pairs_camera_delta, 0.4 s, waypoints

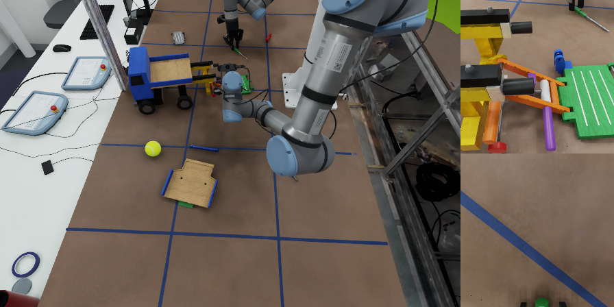R 29 -652 1653, 13 70 70, 79 -50 35, 35. L -16 -303 1336, -8 -8 99, 99 -11 7, 33. Camera 998, 0 -57 -82

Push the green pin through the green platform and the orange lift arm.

R: position x=+0 y=+2 z=+0 rotation rx=+0.0 ry=+0.0 rz=-0.1 grip=-35 | L: position x=+0 y=+1 z=-3 rotation rx=-0.1 ry=-0.1 rz=-0.1 grip=+1
